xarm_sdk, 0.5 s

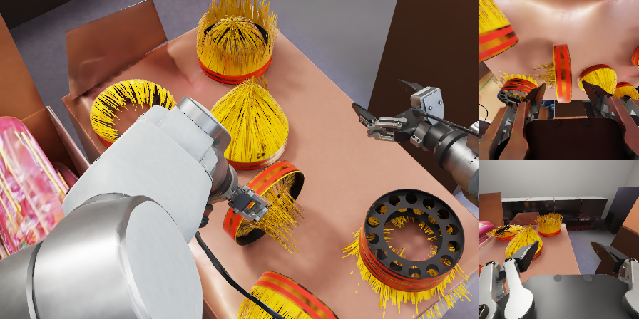R 540 -205 910, 95 16 -26, 16 -99 0, 100. L 440 79 899, 16 -42 -89, 94 35 0, 69. Camera 34 260 1710, 49 -20 -85, -38 -93 0
right.set_servo_cartesian([540.3, -204.7, 910.2, 179.4, -74.9, 9.9])
right.set_gripper_position(850)
left.set_servo_cartesian([440.4, 78.9, 898.6, 179.7, 26.9, 110.6])
left.set_gripper_position(586)

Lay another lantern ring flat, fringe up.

left.set_servo_cartesian([443.1, 71.9, 884.3, 179.9, 26.8, 111.1])
left.set_gripper_position(244)
